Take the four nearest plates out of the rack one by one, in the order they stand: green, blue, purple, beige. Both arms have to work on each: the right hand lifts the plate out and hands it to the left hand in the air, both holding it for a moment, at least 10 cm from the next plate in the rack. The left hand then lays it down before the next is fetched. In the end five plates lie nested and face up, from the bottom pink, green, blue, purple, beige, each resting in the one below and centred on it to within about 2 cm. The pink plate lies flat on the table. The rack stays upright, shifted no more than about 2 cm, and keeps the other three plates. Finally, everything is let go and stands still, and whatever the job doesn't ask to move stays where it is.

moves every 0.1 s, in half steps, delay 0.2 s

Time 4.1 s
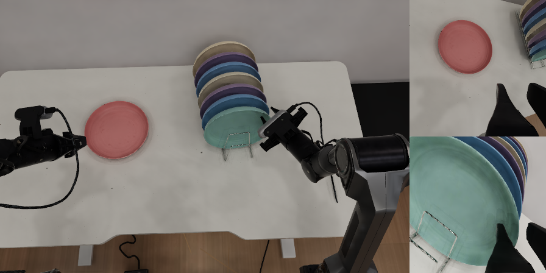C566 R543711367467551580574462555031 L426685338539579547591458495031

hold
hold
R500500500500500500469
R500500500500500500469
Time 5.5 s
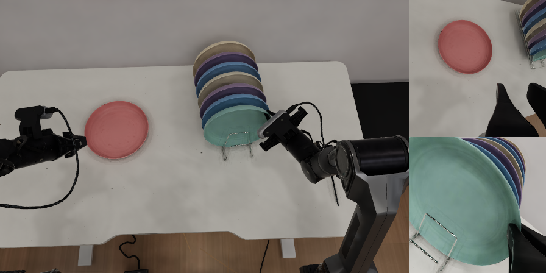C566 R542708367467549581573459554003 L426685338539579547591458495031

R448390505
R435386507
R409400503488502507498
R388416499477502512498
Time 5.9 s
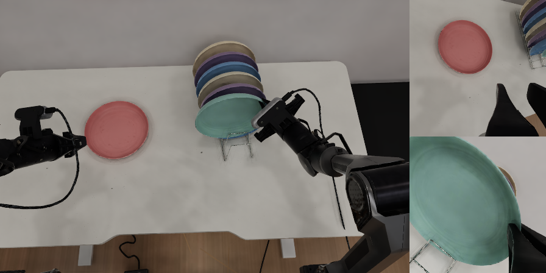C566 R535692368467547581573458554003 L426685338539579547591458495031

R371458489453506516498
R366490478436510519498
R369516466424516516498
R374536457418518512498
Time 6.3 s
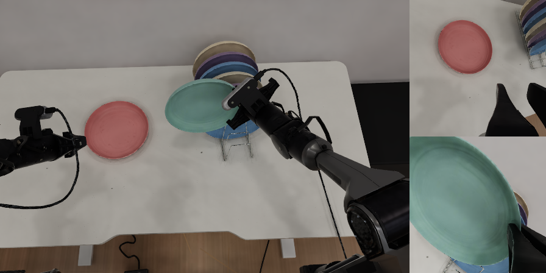C566 R516681368464557574574469559003 L426685338539579547591458495031

R382546449417522506498
R384544444419522500498
R391538441425524498498
R402532440432524495498
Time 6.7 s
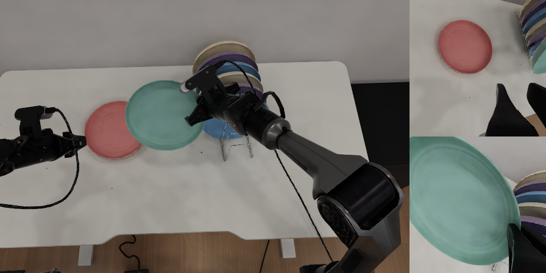C566 R494686362466582547581500559003 L426685338539579547591458495031

R431522452449520494498
R453514464464516494498
R480506478481510495498
R493498490490504498498
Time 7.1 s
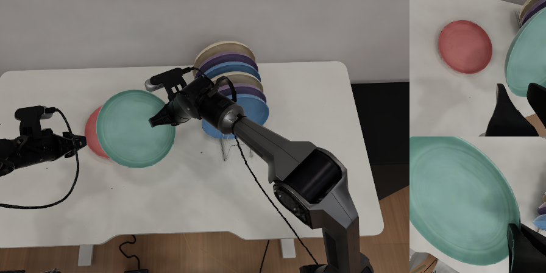C566 R478692353473594520587515546003 L426685338539579547591458495031

R500494496
R501492497
R501494497
R501494497
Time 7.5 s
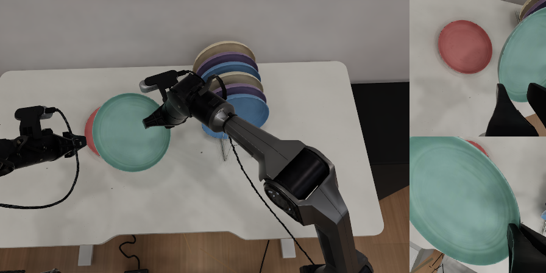C566 R476693352475595516589517543003 L426685338539579547591458495031

R501494497
R502496499
R500496500
hold
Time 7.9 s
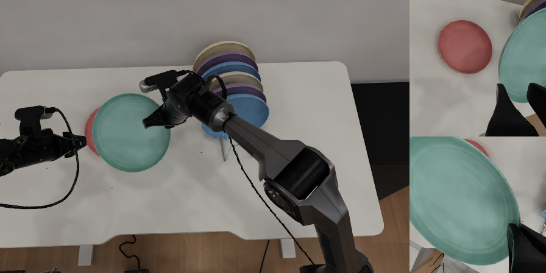C566 R476693351475596515589517543003 L426685338539579547591458495031

hold
hold
hold
L502510510497502499500
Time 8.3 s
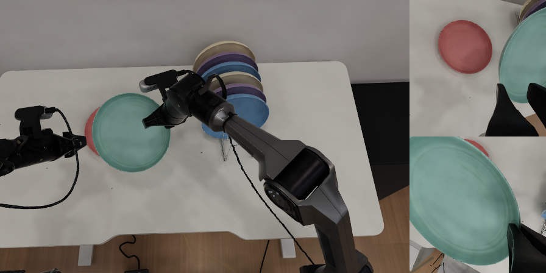C566 R476693351475596515589517543003 L426685338539579547591458495031

L506522519497506499500
L513536529498510501500
L516546537498510501500
L519548538500508500500
L520546535500506500500
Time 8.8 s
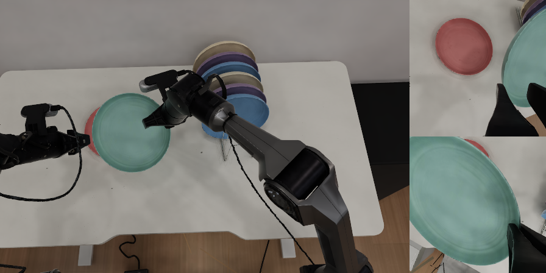C566 R476693351475596515589517543003 L427690341541580544590458493031

L516534526
L513524519
L507510510
L502504505
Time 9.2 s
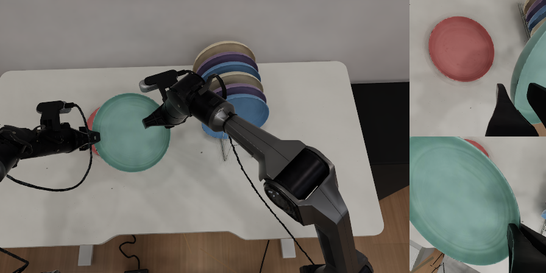C566 R476693351475596515589517543003 L430697346542580542590457491031

hold
hold
hold
L500498500501502502469
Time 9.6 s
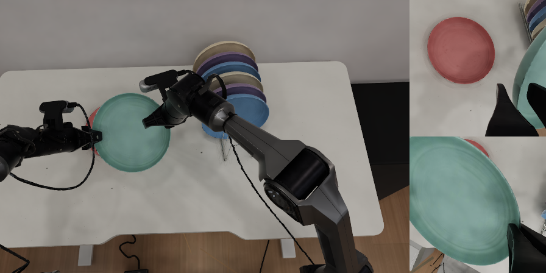C566 R476692351475596515589517543003 L431698347542580542590458491031

L500498500501502502469
L500498500500502500484
hold
hold
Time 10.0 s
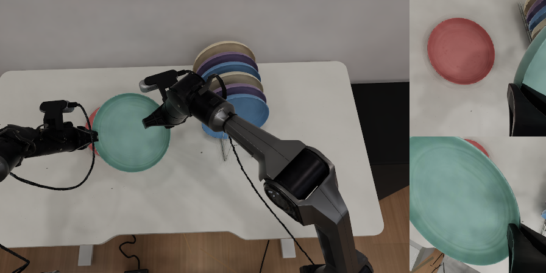C566 R476692351475596515589517543003 L431698347542580542590458489003

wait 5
R502500499500500500528
R502498499500500500528
R511486495504500500520 L496510502
R521478493507500501500 L493520505498500501498
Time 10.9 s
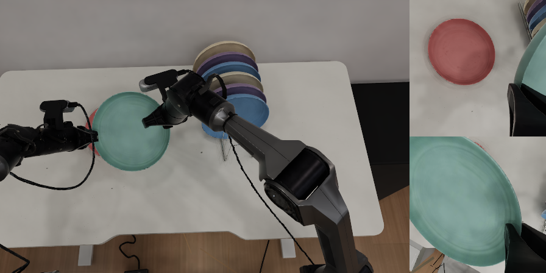C566 R476692351474595515589517543018 L431698347542580542590459489003

R564474492522492501500 L477540517491496500498
R602476493539486500500 L465556529483492501498
R636494501556480497500 L452564539474488501498
R652510512567476494500 L448568540467486499498
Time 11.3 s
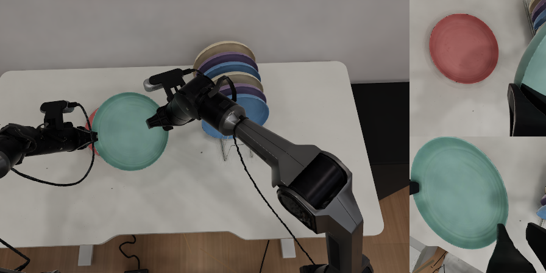C566 R480687349471594521588517545029 L429703349542582540590457494003

R655526519570474491500 L445568539460484498498
R654534522571474488500 L446568537458482499498
R648542524566478486500 L448570536455482498498
R645546526563482485500 L449572533455482498498
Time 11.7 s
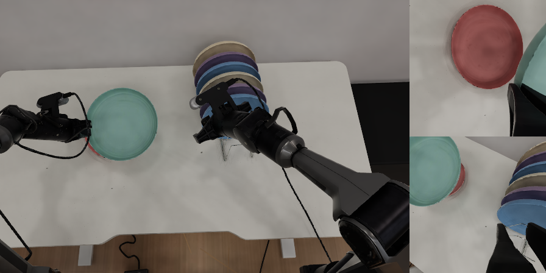C566 R506687351469582548582499557029 L419715357539588528590457511003

R639554528554486485500 L458568525462486497498
R636560532551490486500 L467566519469490498498
R613568538540492491500 L482550508480496500498
R591572543533492494500 L492536501489500500498
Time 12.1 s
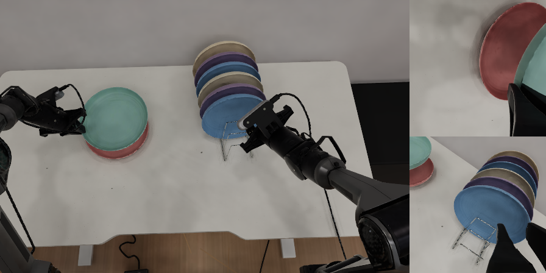C566 R531694357469564571578474557029 L411728363538592512586460531003

R549558537520492496500 L498516496
R519544529510492498500 L500504496
R501526517504494498500
R494516507502494499500
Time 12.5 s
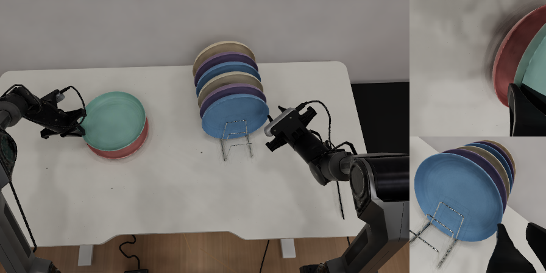C566 R546703364470552580576463553029 L409734364538592507585462536003

R497514499
R498514496
R498514496
R498514496
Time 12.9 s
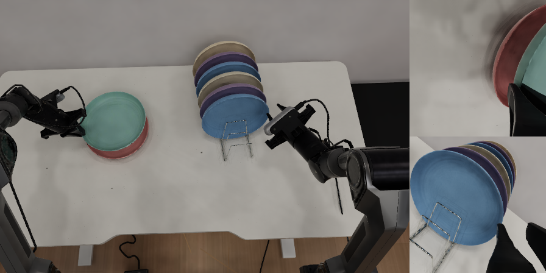C566 R546704366469550581576462553029 L409734363538592507585462536003

R498510496
R499506498
hold
hold
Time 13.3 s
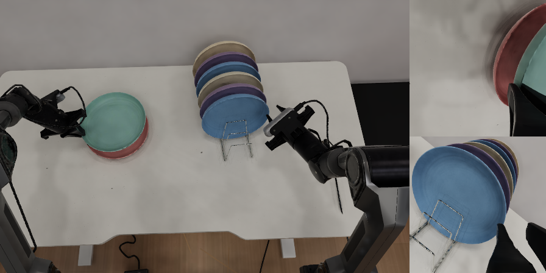C566 R545705366468551580575462554029 L409734363538592506586463535003

hold
hold
L500512500500502504498
L500528500499502507498
L500540500499502507498
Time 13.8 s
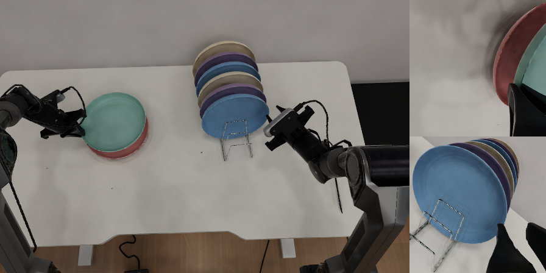C566 R545706366468551580575462555029 L409734363538592506586463534003

L503550501501502506498
L503548501
L502540499
L503526501
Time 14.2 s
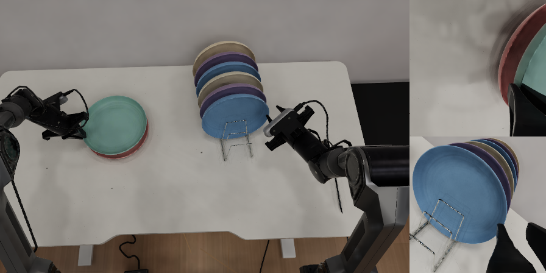C566 R545706366468551580575462555029 L408738363535593505588465533003

L504518500
L504514500
L504514500
L504514500
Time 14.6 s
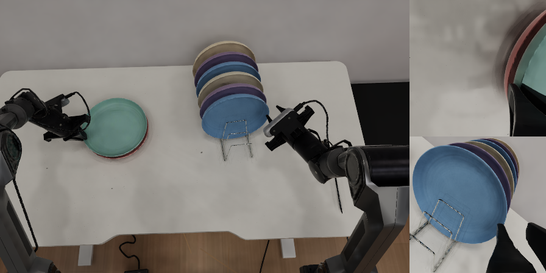C566 R545706366468551580575462555029 L408740363534594505588466532003

L504514500
L504510500
L504506500
hold
hold
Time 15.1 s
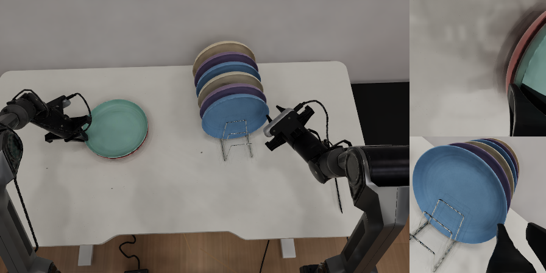C566 R545706366468551580575462555029 L408742363534594505588466532003

hold
hold
hold
L500498500500500500528
L498498501500500500528
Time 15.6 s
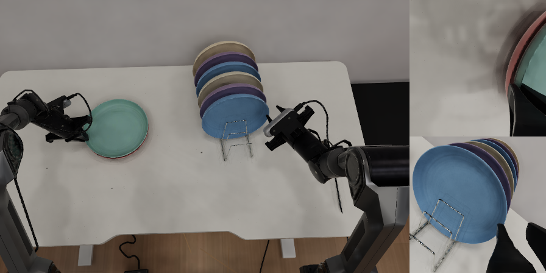C566 R545706366468551580575462555029 L409742363534594505588466532003

L495482498500500500519
L493470494
L497430477512504501500
L500396461520506500500
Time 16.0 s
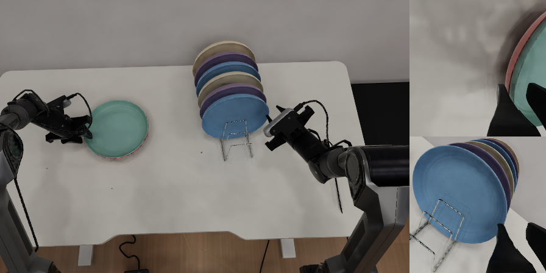C566 R545706366468551580575462555029 L409741363534594506588466532029

L511376445530510500500
L519372444538510501500
L528374440543512503500
L534378437545514502500
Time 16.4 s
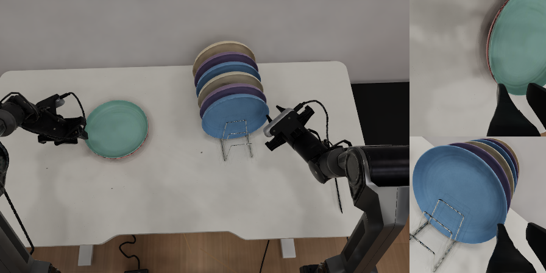C566 R545706366468551580575462555029 L411725356536592513589462525029

R492506517497498499500 L540378437545514502500
R487514534493496499500 L544380437545514502500
R479524551493496499500 L542388447540510502500
R471532559491496500500 L543398453533510501500
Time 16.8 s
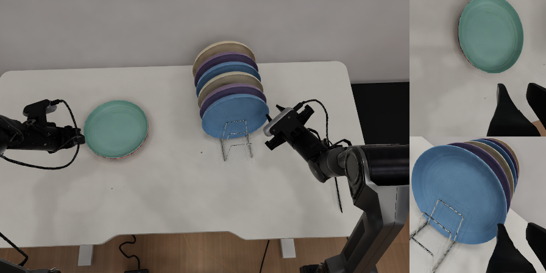C566 R545706368468551580574461555029 L419701344538586535590458507029

R472528545493498499500 L533424470522506501500
R477522532494498501500 L526446480513504501500
R487514515 L515474489
R492508506 L508490492
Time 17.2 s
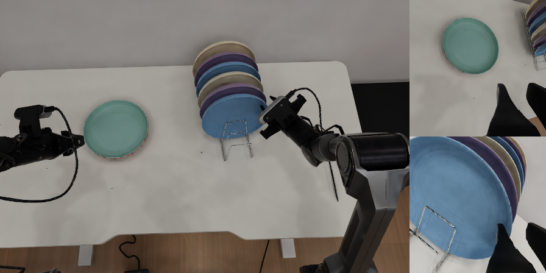C566 R542710376467553578573462557029 L424688340538580547591459497029

R494504501 L503498492
R494502501 L501500493
R496500500 L501500493
R496500500 L501500493
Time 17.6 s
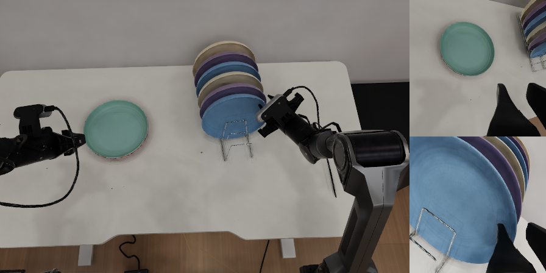C566 R542711377466554577573463558029 L425685339538579548591459496029

R495500498 L502498495
R496500500
hold
hold
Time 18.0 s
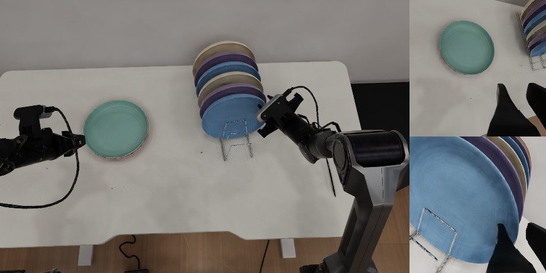C566 R541712377466555577573463558029 L425685339538579548591459496029

hold
hold
R500498500500500500470
R500498500500500500470
R500498500500500500484
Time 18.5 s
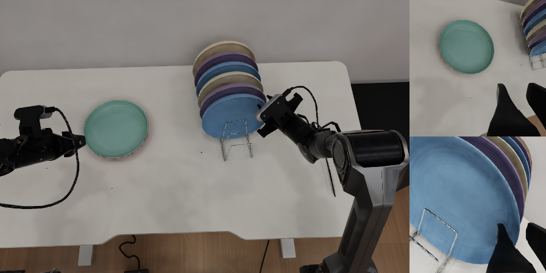C566 R541712377466555577573464558023 L426685338538579547591459496029

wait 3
R499486498507500501498
R499474498512500501498
R493446499512500501498
R487422501510502502498
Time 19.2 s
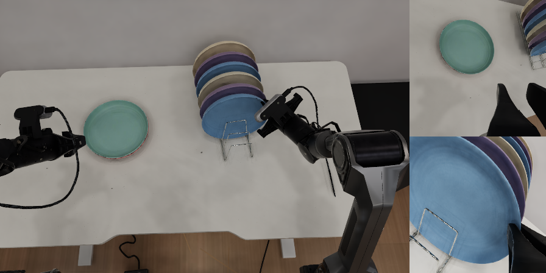C566 R541712377466555577573463558003 L426685338538579547591459496029

R476402504508502503498
R467398504
R450394506
R436388508
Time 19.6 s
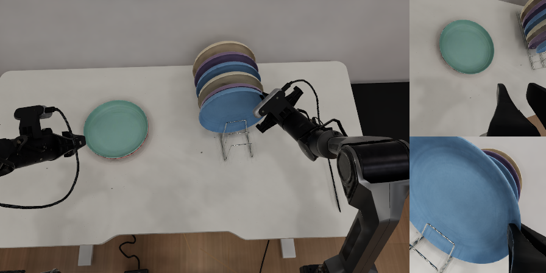C566 R538699377466552579572460557003 L426685338538579547591459496029

R408398499492502506498
R389410490482506510498
R373448469462512512498
R365480452446518515498
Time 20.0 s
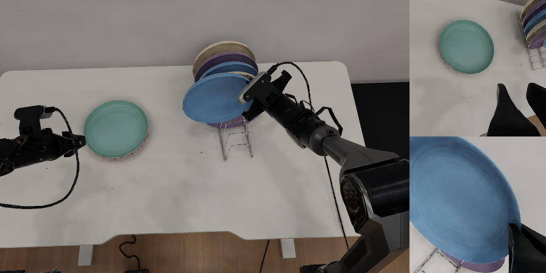C566 R526685378466553577571461558003 L426685338538579547591459496029

R370510437430522515498
R376526432425526513498
R380542426421526509498
R382548421417526506498
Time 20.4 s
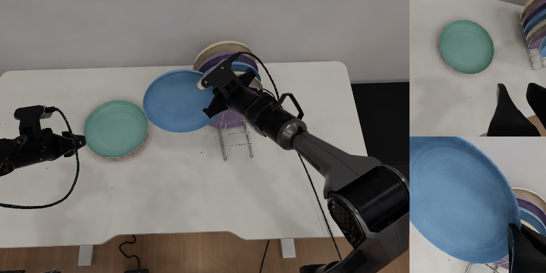C566 R503681370468571562577481561003 L426685338538579547591459496029

R392546423425524503498
R402540425432522499498
R429530442449516498498
R450520456462510499498
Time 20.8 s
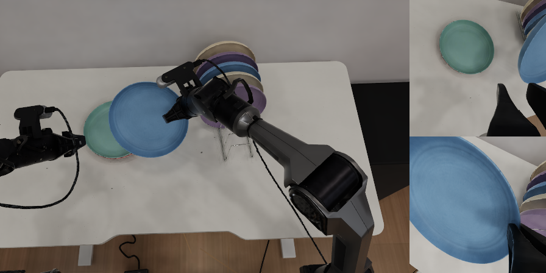C566 R482689357474592528586509550003 L426685338538579547591459496029

R474510476478506501498
R489504490490504502498
R496500495
R494500496
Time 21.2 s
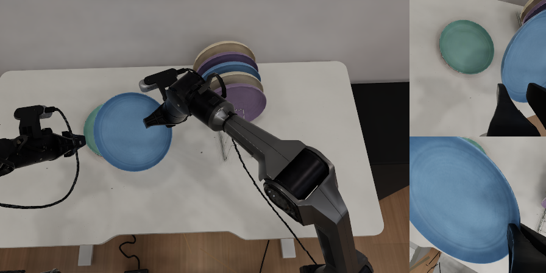C566 R477692352477596515589514544003 L426685338538579547591459496029

R494500496
R495500498
R495500498
hold
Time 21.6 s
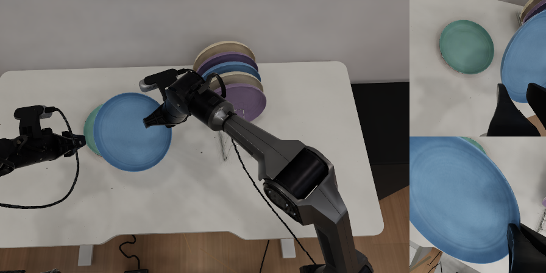C566 R476692351477596515589515543003 L426685338538579547591459496029

hold
hold
hold
L504512509499504498500
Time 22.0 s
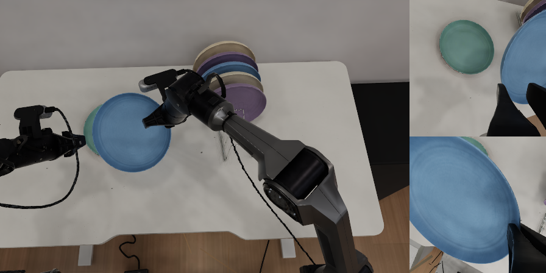C566 R476692351476596514589516543003 L426685338538579547591459496029

L507522516497508499500
L515538528497510499500
L522552534497510499500
L524554535498508501500
L521552537
L514540531
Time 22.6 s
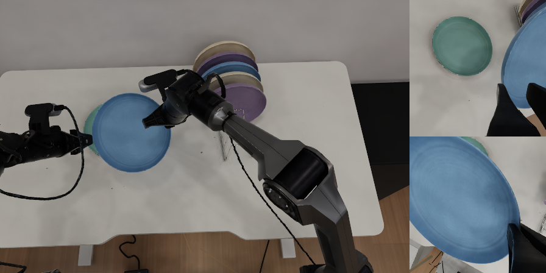C566 R476692351476596514589516543003 L429691341542580543590457491029

L509530525503500501500
L502520514
L500512509
L498508505
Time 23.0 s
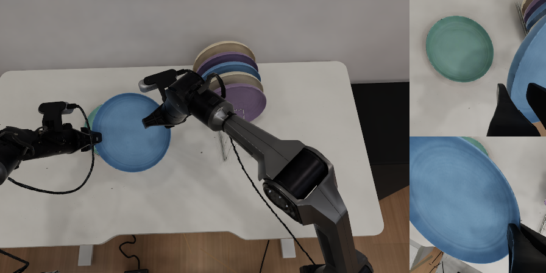C566 R476692351476596514589516543003 L432696345542580543590458490029

L497510503
L497510503
L497510503
L497508503
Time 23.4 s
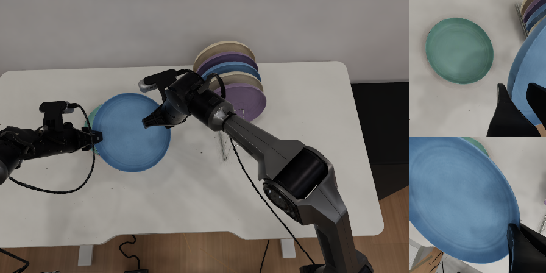C566 R476692351476596514589516543003 L432696346542580543590458489029

L498504501
hold
hold
hold
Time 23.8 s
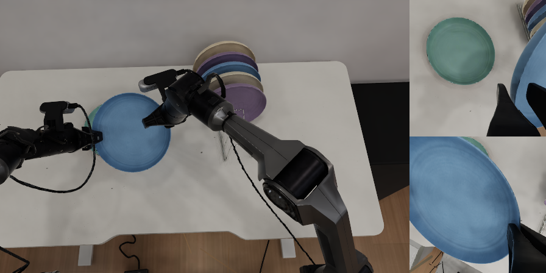C566 R476692351476596514589516543003 L432697347542580543590458489029

L500500500497500499471
L500500500497500499471
L500500500499500498485
hold
hold
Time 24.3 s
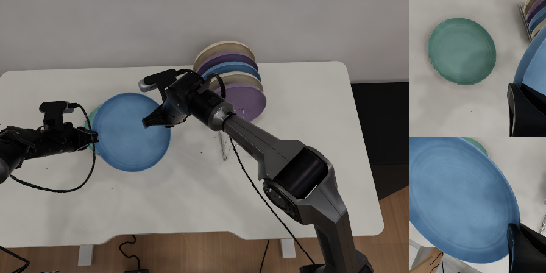C566 R476692351476596514589516543003 L431698347541580544591459490003

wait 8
R502498499500500500528
R502498499500500500528
R512484497503500501519 L495510504498500501498
R522472495507498501500 L487522510496498502498
R567464499525494502500 L468548523486490502498
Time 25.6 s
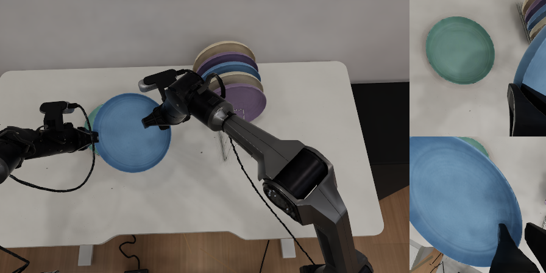C566 R476692351475596515589516543029 L432698346543580543590457490003

R610466506541488499500 L452566534476482500498
R642486520557482495500 L437576545464474498498
R660504537566480491500 L429580547454468499498
R661522543569478487500 L427580547449466498498
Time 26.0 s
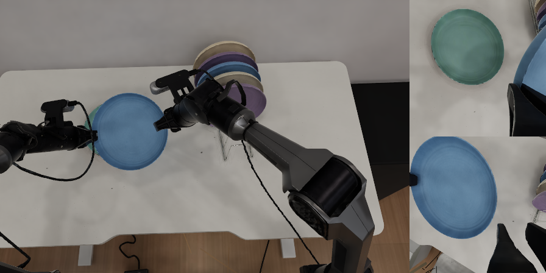C566 R485686350472592526587513548029 L427706350542583537590456498003

R657532545566478486500 L429580547445464498498
R652540547561480484500 L438578538451468498498
R648544549557480486500 L447576530458472499498
R641552552551484486500 L465560515472484501498
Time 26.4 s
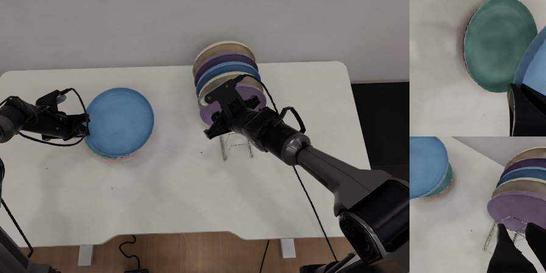C566 R511689357472579554581490557029 L416720359539590520586457527003

R633558553546484491500 L481544506484492503498
R608568557536486493500 L490522502495496502498
R589572557529486496500 L492510501
R550558544519488498500 L495502502
